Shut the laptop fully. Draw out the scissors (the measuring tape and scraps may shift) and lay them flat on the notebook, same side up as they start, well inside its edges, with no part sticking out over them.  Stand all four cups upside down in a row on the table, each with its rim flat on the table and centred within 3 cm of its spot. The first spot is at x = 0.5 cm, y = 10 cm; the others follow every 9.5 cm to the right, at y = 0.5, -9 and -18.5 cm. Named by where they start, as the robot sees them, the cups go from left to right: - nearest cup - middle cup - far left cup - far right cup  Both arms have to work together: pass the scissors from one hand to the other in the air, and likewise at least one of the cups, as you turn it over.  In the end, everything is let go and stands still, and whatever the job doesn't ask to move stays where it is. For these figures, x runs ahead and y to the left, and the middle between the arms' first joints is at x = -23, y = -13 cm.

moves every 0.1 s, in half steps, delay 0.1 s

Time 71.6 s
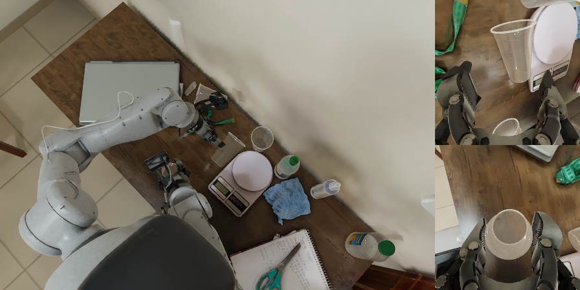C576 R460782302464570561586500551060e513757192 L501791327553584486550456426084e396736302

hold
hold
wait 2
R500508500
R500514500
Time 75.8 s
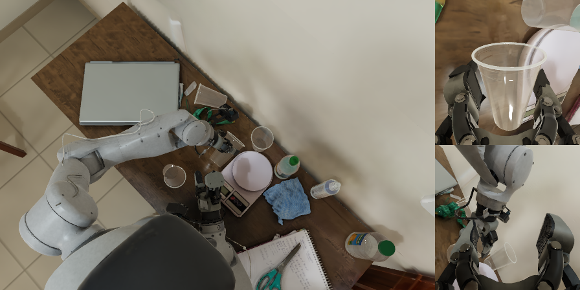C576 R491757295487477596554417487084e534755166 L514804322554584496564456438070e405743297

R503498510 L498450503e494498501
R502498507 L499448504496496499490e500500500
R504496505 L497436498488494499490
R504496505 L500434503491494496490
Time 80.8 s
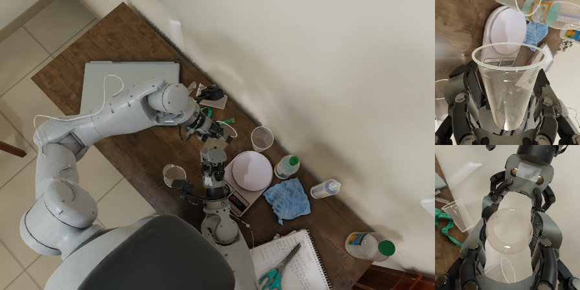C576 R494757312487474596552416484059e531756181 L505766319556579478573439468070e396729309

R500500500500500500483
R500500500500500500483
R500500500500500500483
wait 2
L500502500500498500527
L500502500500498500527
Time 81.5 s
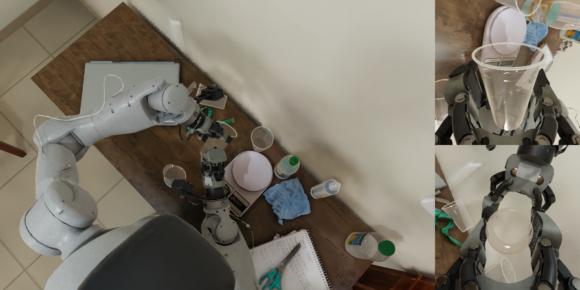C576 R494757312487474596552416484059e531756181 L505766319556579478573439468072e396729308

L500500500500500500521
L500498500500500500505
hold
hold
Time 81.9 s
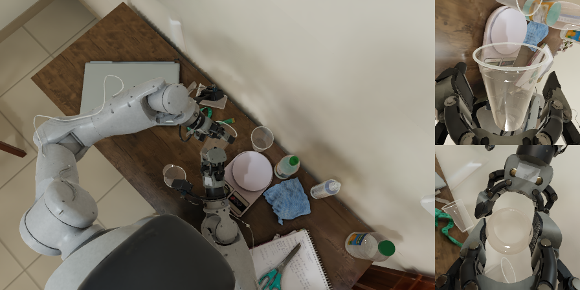C576 R494757312487474596552416484059e531756181 L505766319556580478573439469095e395728308

hold
L499496502
L496494502
L488482506
L480470507
L469456515501502498500e468462513
L461448519e461450516
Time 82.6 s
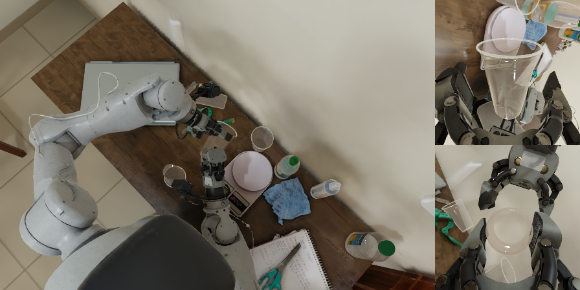C576 R494757312487474596552416484059e531756181 L502761320557579477573439468095e393726309

L471466519
R503498492495500504490 L475472524509506502500
R505496486488500506490 L468468526512514501500
R508494476481500513490 L467470545520520500500
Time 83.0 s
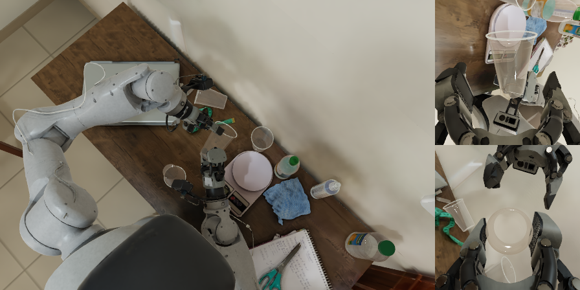C576 R494757312487475596553416485059e531756180 L497755323556580478572440465095e388719312

R510492470475500517490 L469480552524524501500e484446518
R512488464469500519490 L474494553526526502488e488450516
R512488459467500521490 L474502553528526503488
R507492460467500521490e505496456 L480514547528526503492
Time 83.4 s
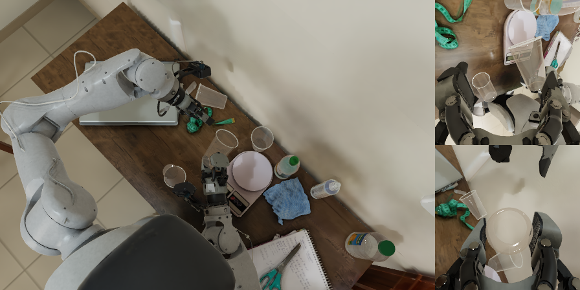C576 R496756307489492599561421501059e535754173 L491750332553583482563447444092e385710315

R500504463467500521490e497500463 L485522544526528502500
R493512465467502521490 L489536539526528502500
R487520468467500521490 L491544536526528502500e499488504
R483522470466500522490 L495550531526528502500e499490504
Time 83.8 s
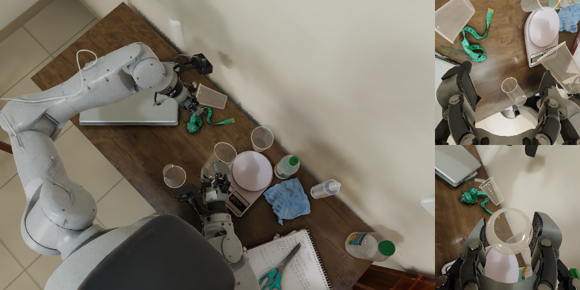C576 R496758300488518598573435521059e536754166 L488756342549587489547463420084e385708316

R484524471466500522490 L490550534526528502500
R480524473467500521490 L491550533526528502500
R480524473467500521490 L492550534526526502500
R477522473466500522490 L493554530525528503500
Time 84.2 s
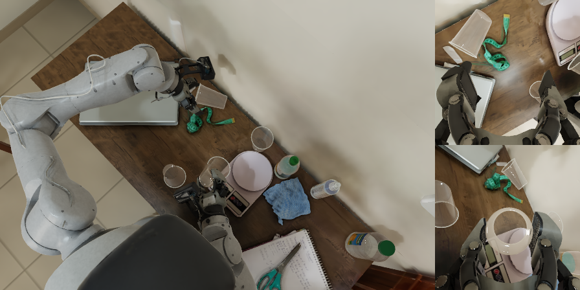C576 R493764294484540590582454535059e534755165 L486764350547588497529482406084e386707316

R479522475467500521490 L493554530525528503500
R475522479469500522490 L493552530523528502500
R476524482467500521490e467514521 L491552528523528502500
R472524487467500521490e463514527 L491550528523526502500
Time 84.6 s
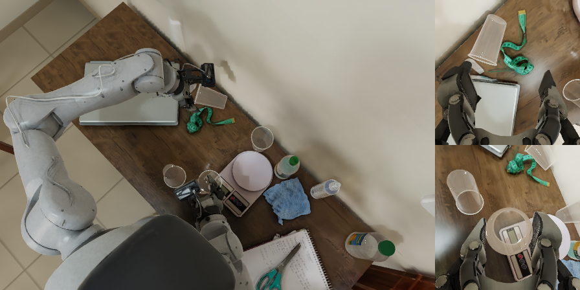C576 R489770289478556580587474543059e532756168 L486773356546589504511499401084e386709316

R472524491470502520490 L494548525522524501500
R472524494478500516490 L493544522519522501500
R476522495483500513490 L493542520518520503500
R487514498490500507490 L494528511509512502500
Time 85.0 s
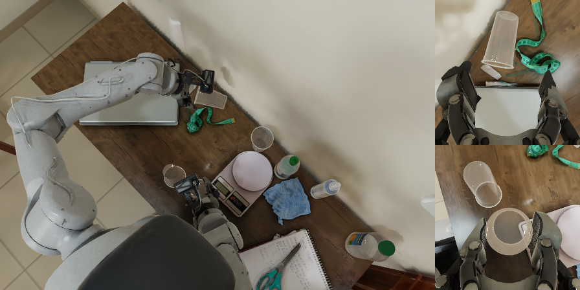C576 R483776286469569566588495546058e526758173 L485782363547587512491518402084e387711315

R487512498495502504490 L497524508507510500500
R486514495 L496524512512512501500
R486512495 L495524506509510502500
R486510495 L496520505506508502500
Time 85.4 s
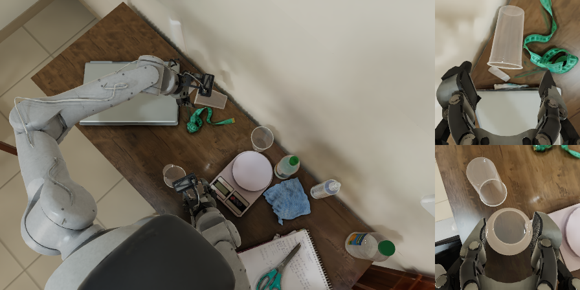C576 R481778285468570564589499546058e524759173 L484786366548586515483526405084e388712315

R488512496 L497518508506508502500
R486512495 L498518506504508501500
R492508497 L498512503
R492506497 L498510503503504500500
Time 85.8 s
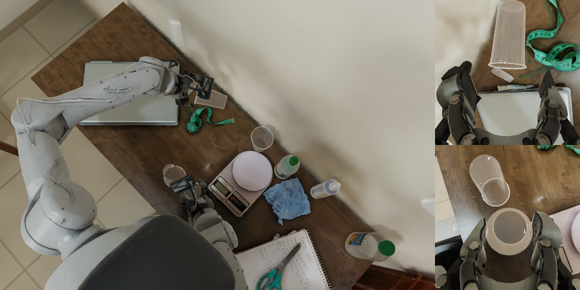C576 R479780285468570564589499546058e523759173 L484788368548586516477529407084e388713315

R492508497 L499510504504506501500
R492510497 L498514503504506501500
R494508498 L499512502
R496506499 L498510503502502501500
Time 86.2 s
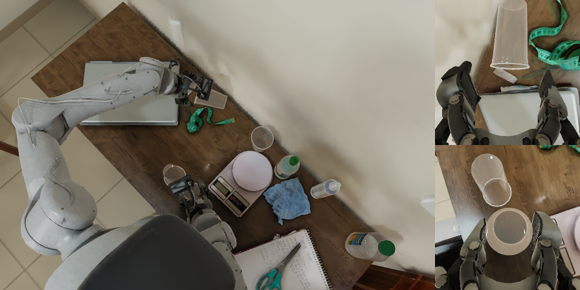C576 R479781285468570564589499546058e523759172 L484790369549585517474533409084e388713315

R496502499 L497510500
L500506497
L500504497
Re508498503 L500504497
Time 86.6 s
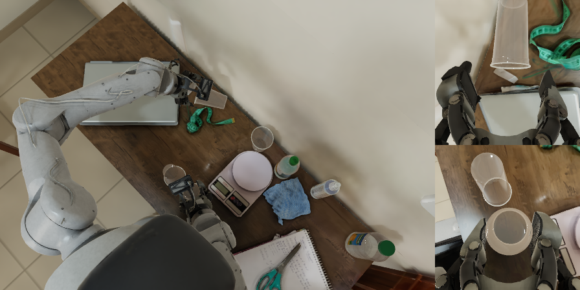C576 R478781285468570564589499546058e523759172 L484791370549586517473533409084e388714315

Re508498503
hold
hold
hold
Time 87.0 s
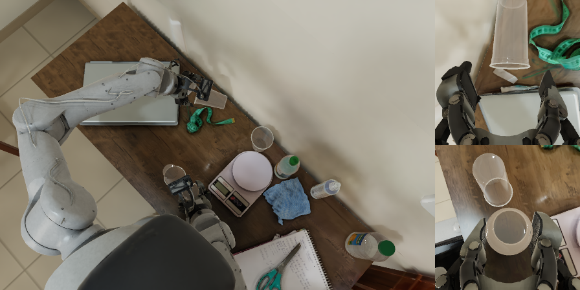C576 R478781285468570564589499546058e523759173 L484791369549586517473533409084e389714315

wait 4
R500508500 L498506503499502502514
R500514500 L492512507496502502514
R501528498 L493524512493502502509
R500536497 L494532518492502501500
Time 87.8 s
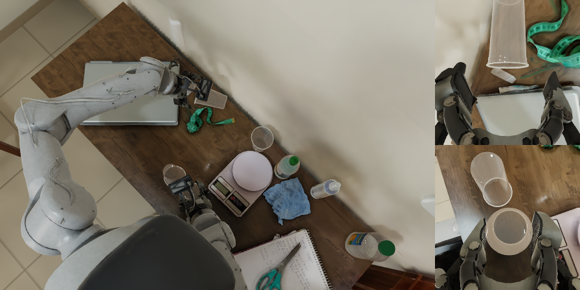C576 R478783285468570564589499546058e524759172 L483793370548587514472531409097e390715315

R499538494 L501542516492502501500
R498534496 L507546518493502502500
R500522497497498500527 L517544510
R500514497497498500527 L521538508
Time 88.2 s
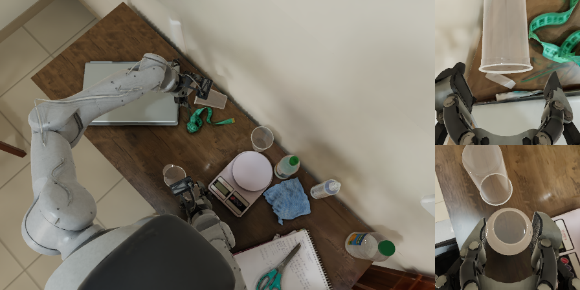C576 R478789285468570564589500546061e523759171 L483802372547588509469525408097e396718316

R501504498500500500521 L519528504e527502507
R502500501501500498505 L515520503e521496508
R502488501 L508510506500500500494
R500476500 L505504504500500500494
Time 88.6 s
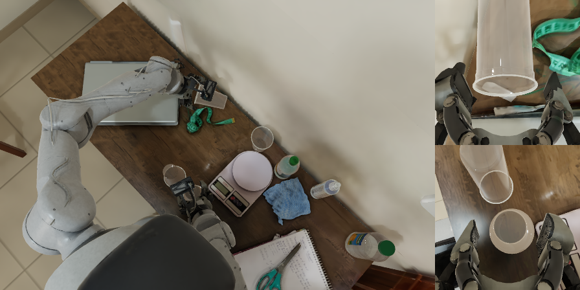C576 R478790284468571563589500546084e524759171 L486808373547588508470525408096e402720317

R507450500502500504500 L503500502501500498491
R516432499502502507500 L502498501501500498494
R531428495504502511500 L502498501500500500491
R540432490505502514500 L500498500500500500494
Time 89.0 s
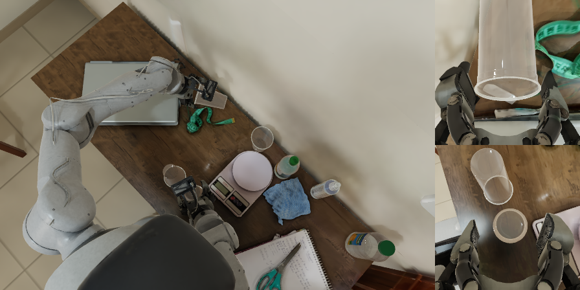C576 R479782284466570563589502546084e524759171 L486808373548588508470525408088e402720317

R544444490504502511500 Le501486508
R548448493505502514500e513496482 L502498501500500500491e501484508
R553450492505502516500e514494481 L499498502500500503491
R554456495504504515500 L499498502500498500492
